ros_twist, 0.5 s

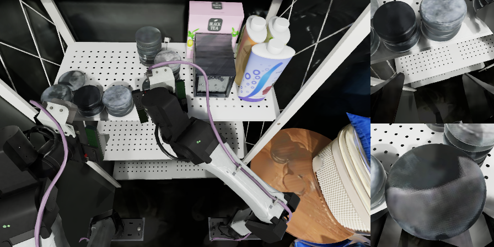R 328 51 409, 90 29 -34, 30 -95 0, 82. L 209 221 433, 89 -24 -38, -26 -97 0, 86. Camera -32 -14 926, 48 -2 -88, -1 -100 2

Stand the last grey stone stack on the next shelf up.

right_twist: {linear: {x: -0.001, y: -0.002, z: -0.021}, angular: {x: -0.02, y: 0.01, z: 0.00}}
right_gripper: {position: 0.068}
left_twist: {linear: {x: 0.000, y: 0.000, z: 0.000}, angular: {x: 0.00, y: 0.00, z: 0.00}}
left_gripper: {position: 0.087}
